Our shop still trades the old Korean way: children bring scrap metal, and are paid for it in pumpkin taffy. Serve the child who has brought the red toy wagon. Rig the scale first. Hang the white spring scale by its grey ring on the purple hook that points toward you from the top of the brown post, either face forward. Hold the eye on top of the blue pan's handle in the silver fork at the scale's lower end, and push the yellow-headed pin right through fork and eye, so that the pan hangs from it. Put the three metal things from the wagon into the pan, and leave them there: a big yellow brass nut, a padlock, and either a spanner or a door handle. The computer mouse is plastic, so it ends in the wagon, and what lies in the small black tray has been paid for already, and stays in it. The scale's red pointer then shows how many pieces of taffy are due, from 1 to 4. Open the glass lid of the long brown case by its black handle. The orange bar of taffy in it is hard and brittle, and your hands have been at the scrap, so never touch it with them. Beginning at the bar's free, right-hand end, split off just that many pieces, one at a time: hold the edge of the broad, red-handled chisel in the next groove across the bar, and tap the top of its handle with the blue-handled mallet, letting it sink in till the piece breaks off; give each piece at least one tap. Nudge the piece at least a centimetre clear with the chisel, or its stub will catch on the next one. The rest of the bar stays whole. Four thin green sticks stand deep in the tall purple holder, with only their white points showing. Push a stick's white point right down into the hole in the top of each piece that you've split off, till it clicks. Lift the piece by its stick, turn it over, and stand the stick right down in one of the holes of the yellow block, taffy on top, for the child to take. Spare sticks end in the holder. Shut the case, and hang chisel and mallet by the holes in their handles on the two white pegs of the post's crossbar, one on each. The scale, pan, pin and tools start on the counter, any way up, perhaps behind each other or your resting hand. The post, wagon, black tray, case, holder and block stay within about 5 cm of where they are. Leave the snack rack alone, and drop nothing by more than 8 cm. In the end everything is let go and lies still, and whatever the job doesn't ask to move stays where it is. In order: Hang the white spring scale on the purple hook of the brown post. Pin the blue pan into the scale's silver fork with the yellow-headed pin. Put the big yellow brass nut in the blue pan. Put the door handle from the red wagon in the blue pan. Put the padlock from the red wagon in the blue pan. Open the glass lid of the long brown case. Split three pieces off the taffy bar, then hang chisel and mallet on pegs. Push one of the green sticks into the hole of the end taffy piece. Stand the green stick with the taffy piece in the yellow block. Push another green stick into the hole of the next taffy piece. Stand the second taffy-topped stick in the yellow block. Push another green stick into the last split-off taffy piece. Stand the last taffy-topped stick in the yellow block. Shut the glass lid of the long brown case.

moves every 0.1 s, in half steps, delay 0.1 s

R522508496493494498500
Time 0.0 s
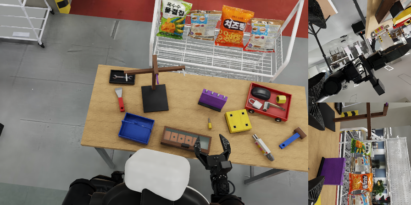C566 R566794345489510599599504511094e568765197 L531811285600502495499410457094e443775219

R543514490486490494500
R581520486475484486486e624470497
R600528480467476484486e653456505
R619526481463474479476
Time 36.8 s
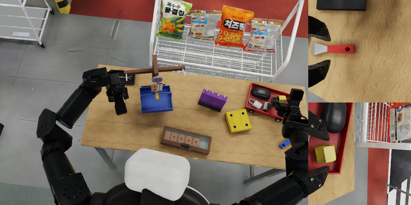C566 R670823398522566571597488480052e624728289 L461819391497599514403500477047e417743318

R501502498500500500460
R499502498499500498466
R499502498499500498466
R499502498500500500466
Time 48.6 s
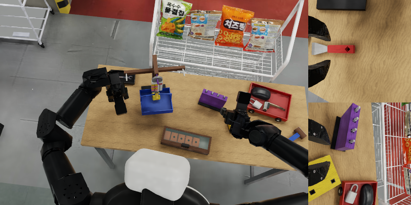C566 R602807374511582556598501479038e634711274 L461819391497599514403500477047e417743318

R645522516492514500500
R642522517492514500500
R642522517494516500500
R618520515496512501500
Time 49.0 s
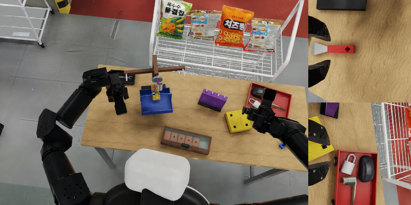C566 R630811377515585550596500471038e634711274 L461819391497599514403500477047e417743318

R603522511496510501500
R572518507496508499500e489494528
R551510503496506499500e490492524
R526500503
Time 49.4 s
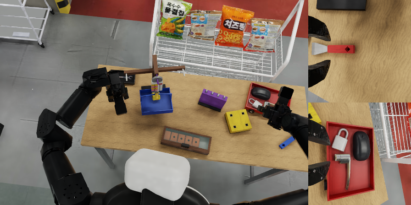C566 R645815379517587547594500466038e632711278 L461819391497599514403500477047e417743318

R511498503
hold
hold
hold
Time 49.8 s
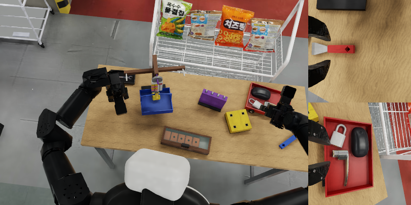C566 R646815379517587547594500465038e631711280 L461819391497599514403500477047e417743318

hold
R508516506500494500500
R515534510500488500500
R522546511499490498500
R523548514499492498500
R515542517
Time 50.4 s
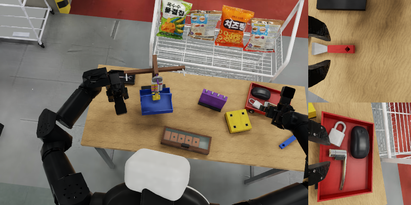C566 R648823383513587549596501473038e629713285 L461819391497599514403500477047e417743318

R514534513
R508520506499500498463
R506508500499500498463
R504500499500500500472
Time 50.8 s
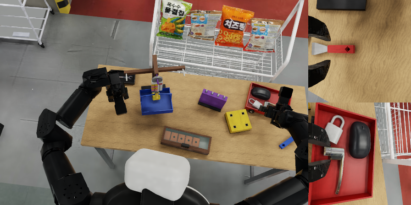C566 R650827384513587548596500474021e626716289 L461819391497599514403500477047e417743318

R502500499500500500481
R499500498500500500481
R499500498500500500481
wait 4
R500478500
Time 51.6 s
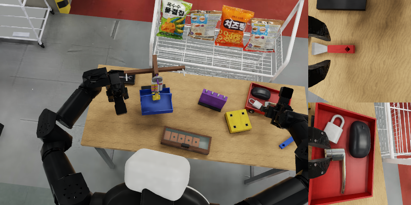C566 R650827384513586548596500474021e627715288 L461819391497599514403500477047e417743318

R500456500
R502446508
R501452510
R498472509
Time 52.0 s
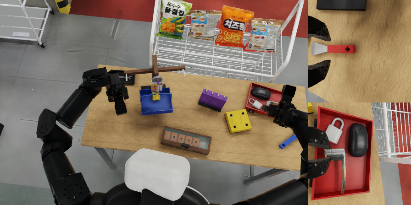C566 R650820383513587547596500474021e628713286 L461819391497599514403500477047e417743318

R500486506
R499494504
R502494506
R502494506
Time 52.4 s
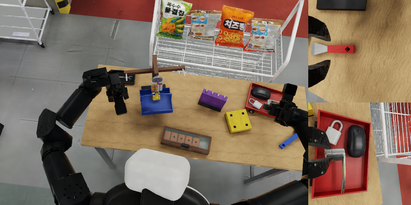C566 R650818384513587548596500474021e628712286 L461819391497599514403500477047e417743318

R502494506
R502494506
R502494506
R501496504
R501498504
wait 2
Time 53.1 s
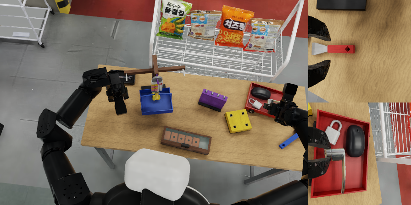C566 R650818384513587548596500474021e629711285 L461819391497599514403500477047e417743318

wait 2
R484488496
R471478493
R434464487501496502490
R405456479501494502490
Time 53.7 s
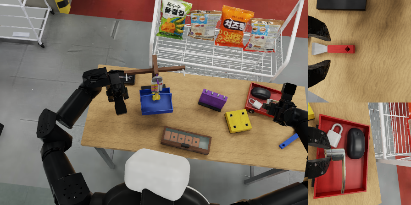C566 R645814382514587548596499474021e630710282 L461819391497599514403500477047e417743318

R379452475501492502490
R367450477501490502490
R361452478501488502490
R362454480501490502490
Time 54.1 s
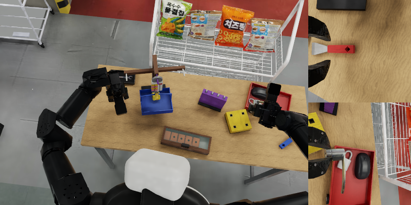C566 R621805377512587548598499479021e633707276 L461819391497599514403500477047e417743318

R362458482501490502490
R362462482501488502490
R361468485499488502490
R361472485499488502490
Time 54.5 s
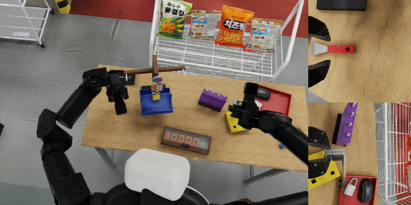C566 R593797373508587548599499485021e632705279 L461819391497599514403500477047e417743318

R363476486501488502490
R362484482498488501490
R360488483496488501490
R361490485499488502490
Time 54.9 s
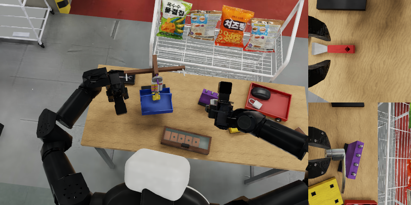C566 R565793371504588548600500492021e625702290 L461819391497599514403500477047e417743318

R363494486499488502490
R363498484496486501490e430484576
R364500488496486501490e419486574
R369500491498488501490
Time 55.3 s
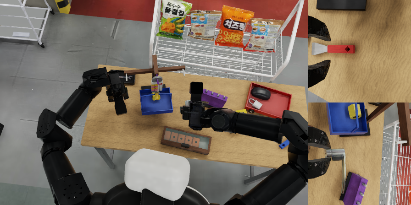C566 R536792368498589546600501501021e611701305 L461819391497599514403500477047e417743318

R373502490499488502490
R374506487497488503490
R393506490496490501490
R411504494496492501490
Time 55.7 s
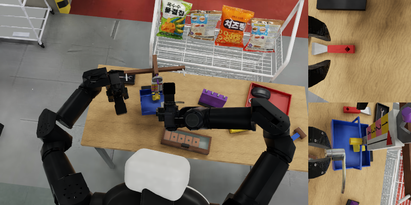C566 R510792366493589544599503510021e595701316 L461819391497599514403500477047e417743318

R441504496
R460504497500496500490
R483504499
R496502499
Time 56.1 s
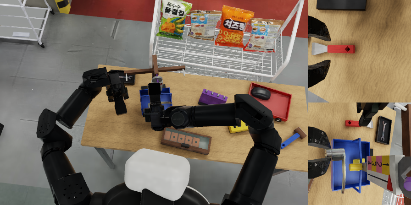C566 R501793366491590544599503513021e586702320 L461819391497599514403500477047e417743318

hold
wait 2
R498514515502502499490
R494528531504504501490
R496538537506506498490
